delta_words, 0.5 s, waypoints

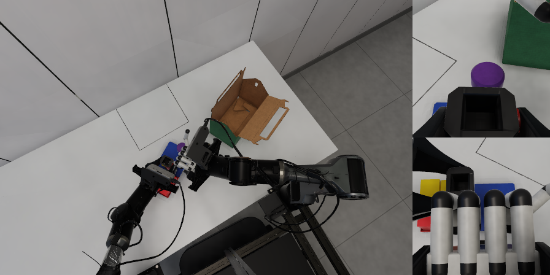R -42 762 174, -55 79 28, 45 0 89, 68. L -138 850 185, 40 46 79, 89 -1 -45, 45. Camera 1038, 0 95 31, 100 0 0

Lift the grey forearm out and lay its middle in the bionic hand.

R right 0 tipaway 0 close 41 L left 13 up 9 near 23 tipaway 1 ccw 5 close 44
